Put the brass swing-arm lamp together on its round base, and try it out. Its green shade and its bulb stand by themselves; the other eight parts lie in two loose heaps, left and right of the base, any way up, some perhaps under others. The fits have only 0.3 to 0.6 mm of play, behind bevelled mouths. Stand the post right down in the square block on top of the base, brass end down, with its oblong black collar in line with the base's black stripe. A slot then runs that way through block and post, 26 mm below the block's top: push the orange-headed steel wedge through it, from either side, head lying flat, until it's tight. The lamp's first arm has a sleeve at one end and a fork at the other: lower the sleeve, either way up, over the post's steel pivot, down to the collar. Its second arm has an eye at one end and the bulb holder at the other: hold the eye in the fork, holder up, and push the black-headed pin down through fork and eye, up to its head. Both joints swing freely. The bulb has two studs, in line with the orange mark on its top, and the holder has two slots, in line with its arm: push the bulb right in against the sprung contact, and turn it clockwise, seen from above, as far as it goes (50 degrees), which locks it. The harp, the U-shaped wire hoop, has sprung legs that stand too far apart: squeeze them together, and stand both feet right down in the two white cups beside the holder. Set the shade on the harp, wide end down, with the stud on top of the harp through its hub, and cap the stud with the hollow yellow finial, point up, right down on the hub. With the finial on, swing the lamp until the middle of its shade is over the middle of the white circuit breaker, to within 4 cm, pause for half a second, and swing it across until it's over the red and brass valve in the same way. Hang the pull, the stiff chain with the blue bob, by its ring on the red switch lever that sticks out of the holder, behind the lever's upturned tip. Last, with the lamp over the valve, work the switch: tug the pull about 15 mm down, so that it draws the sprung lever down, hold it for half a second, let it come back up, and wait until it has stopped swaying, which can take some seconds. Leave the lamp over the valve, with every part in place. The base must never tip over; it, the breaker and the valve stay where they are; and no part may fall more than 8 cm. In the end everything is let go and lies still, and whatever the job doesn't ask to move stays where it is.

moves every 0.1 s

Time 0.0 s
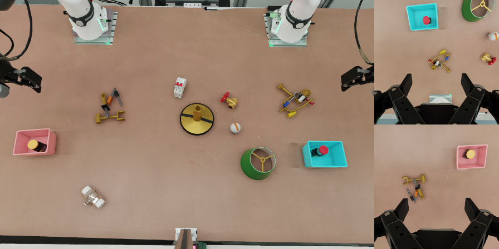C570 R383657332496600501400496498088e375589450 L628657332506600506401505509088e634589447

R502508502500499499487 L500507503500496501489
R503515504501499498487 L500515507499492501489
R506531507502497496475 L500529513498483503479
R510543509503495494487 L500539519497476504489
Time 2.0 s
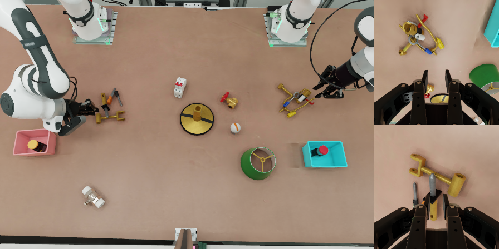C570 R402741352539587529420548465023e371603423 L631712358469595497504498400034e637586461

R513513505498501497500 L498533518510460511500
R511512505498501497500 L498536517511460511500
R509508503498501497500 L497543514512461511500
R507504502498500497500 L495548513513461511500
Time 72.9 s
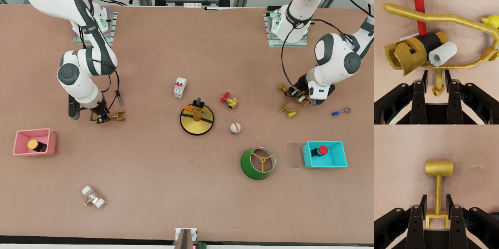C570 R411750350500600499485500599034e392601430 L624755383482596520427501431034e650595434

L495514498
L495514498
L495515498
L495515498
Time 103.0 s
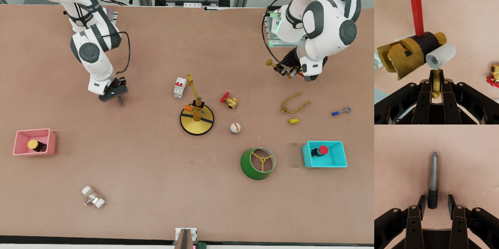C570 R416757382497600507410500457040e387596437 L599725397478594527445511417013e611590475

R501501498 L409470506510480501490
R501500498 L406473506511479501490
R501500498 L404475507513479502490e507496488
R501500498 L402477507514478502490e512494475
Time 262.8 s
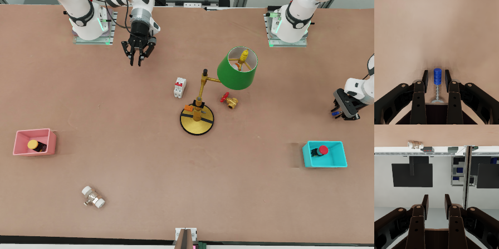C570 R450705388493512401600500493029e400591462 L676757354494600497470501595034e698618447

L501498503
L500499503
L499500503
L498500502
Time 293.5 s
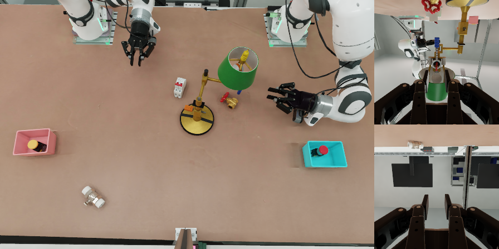C570 R450705388493512401600500493029e400591462 L584714360403496525475500403031e616625402

hold
hold
hold
hold
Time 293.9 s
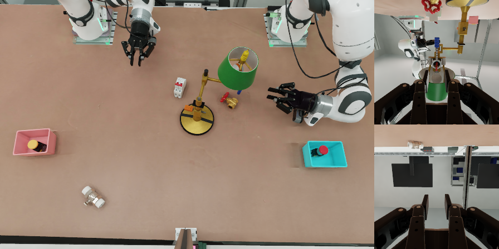C570 R450705388493512401600500493029e400591462 L584714360403496525475500403031e616625402

hold
hold
hold
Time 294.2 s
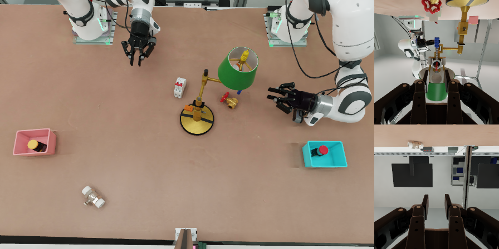C570 R450705388493512401600500493029e400591462 L584714360403496525475500403031e616625402

hold
hold
hold
hold
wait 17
done
